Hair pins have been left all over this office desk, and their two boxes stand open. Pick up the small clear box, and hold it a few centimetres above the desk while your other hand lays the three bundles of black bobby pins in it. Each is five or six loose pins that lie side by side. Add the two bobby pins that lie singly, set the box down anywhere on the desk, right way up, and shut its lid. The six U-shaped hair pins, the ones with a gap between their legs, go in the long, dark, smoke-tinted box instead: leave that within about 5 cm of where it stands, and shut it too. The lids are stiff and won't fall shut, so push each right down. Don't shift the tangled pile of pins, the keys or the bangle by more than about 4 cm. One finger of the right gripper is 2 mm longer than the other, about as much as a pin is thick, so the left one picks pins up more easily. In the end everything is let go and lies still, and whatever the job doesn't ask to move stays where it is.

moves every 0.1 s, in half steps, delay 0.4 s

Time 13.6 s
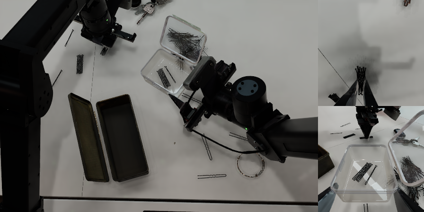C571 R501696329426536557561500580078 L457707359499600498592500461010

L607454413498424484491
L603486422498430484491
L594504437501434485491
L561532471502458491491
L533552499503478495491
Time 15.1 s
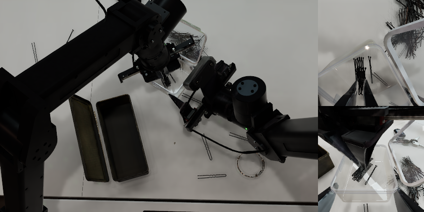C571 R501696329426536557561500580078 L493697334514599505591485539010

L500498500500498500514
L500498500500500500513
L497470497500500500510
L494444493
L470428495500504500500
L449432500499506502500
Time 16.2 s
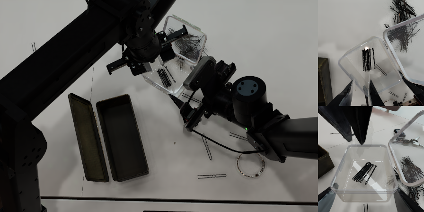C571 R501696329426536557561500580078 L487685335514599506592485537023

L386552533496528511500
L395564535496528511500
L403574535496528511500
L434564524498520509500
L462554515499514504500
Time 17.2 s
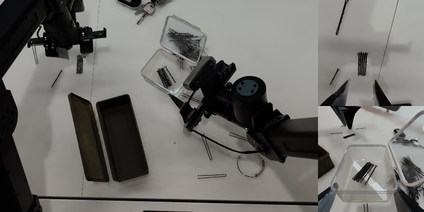C571 R501696329426536557561500580078 L440702349499600499600501509034

hold
hold
hold
hold
hold
hold
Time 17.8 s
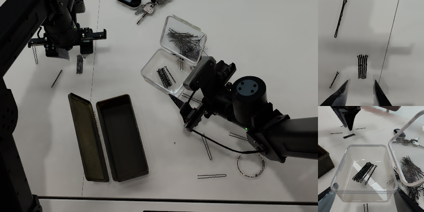C571 R501696329426536557561500580078 L440703349499600499600501508034

hold
L498518499500504500500
L495536497500508500500
L496538499500508500500
L497530503502506500500
L499520504
L499514504
L501512504
L500514502
L500512502500500500466
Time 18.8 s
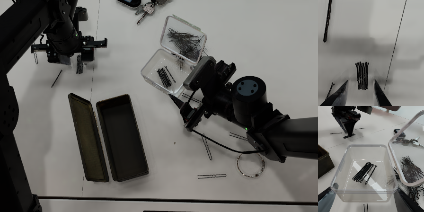C571 R501696329426536557561500580078 L439710348499600498600501503034

L500512502500500500466
L496510501501500504480
L493510497499500504491
L492510500499500504491
L494512499499500504491
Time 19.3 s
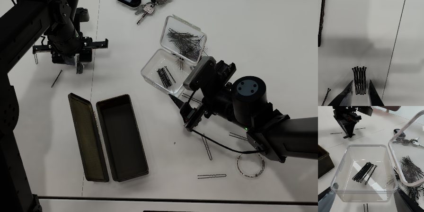C571 R501696329426536557561500580078 L440711349501600499600499503015

L493510497
L493510497
L494510499
L493512497
L493510497
L494510499
L493512497
L493510497
L496482499
L497452497
L529424485500492500491
L562406477503484495491
L593404468502476491491
L604410463502472489491
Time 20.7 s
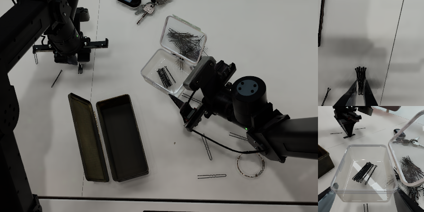C571 R501696329426536557561500580078 L440710349501600498600499503010

L613428457501470487491
L621440455501468487491
L625462456501468487491
L627478456502468489491
L613496465502470489491
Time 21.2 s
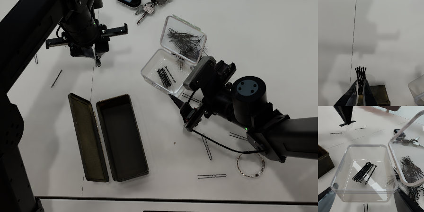C571 R501696329426536557561500580078 L458691344505600501599495515010

L599512477504474489491
L560538494503482493491
L530556507501490498491
L513556513
L509546514
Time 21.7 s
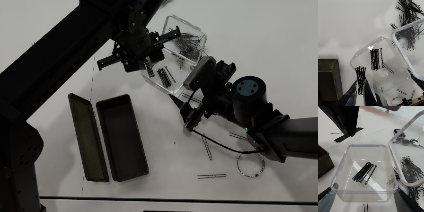C571 R501696329426536557561500580078 L487685333513599504593486533010

L505522511
L504506507
L501498504
hold
hold
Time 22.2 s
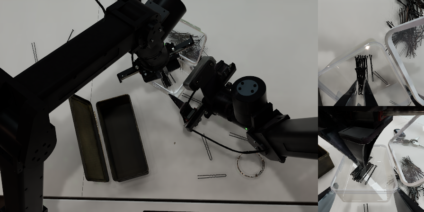C571 R501696329426536557561500580078 L493697334514599504591485539010

hold
L500498502502498500514
L500496502502498500513
L497470497502500500509
L494442493
L471426492500506502500
L451428491499514504500
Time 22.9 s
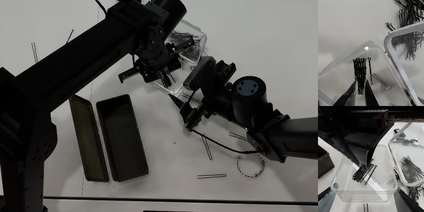C571 R501696329426536557561500580078 L493697334514599505591485539016

L409460497498528509500
L380486505498540511500
L366504509498548511500
L368508508498552511500
L373516509500554510500
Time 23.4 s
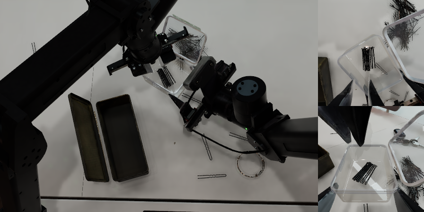C571 R501696329426536557561500580078 L487685333514599505593485535021

L375526509500554510500
L379542510500554510500
L384550513502554510500
L389554516502554508500
L395556516502552508500
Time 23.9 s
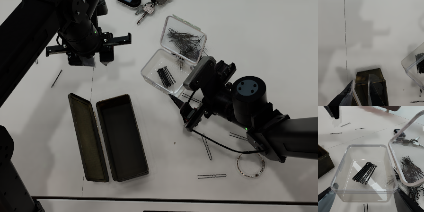C571 R501696329426536557561500580078 L456687336507600500600493503021

L429554513501538506500
L461550507501524504500
L489526505502512500500
L497510503500506500500
hold
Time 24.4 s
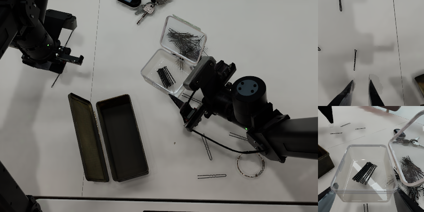C571 R501696329426536557561500580078 L428698339500600498595499468021

hold
hold
hold
hold
hold
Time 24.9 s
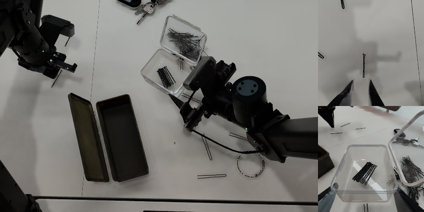C571 R501696329426536557561500580078 L425703339499600499592500461021

hold
L500518500500504500500
L500536502500506500500
L499540502500506500500
L499532504502506500500
L499522504
L499518504
